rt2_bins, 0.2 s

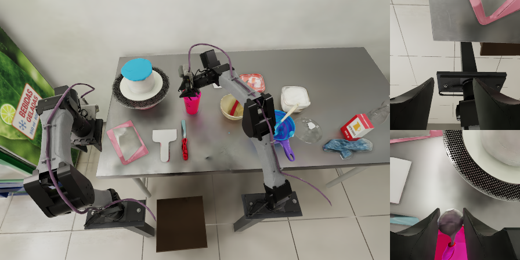R 476 40 153, -4 92 -39, 97 13 20, 29. L 201 371 180, 13 0 -99, 2 -100 0, 50. Camera -169 12 890, 51 -3 -86, -6 -100 0

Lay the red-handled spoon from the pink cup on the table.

0 125 129 144 132 121 128 255 128 128 128 128 128 128 109
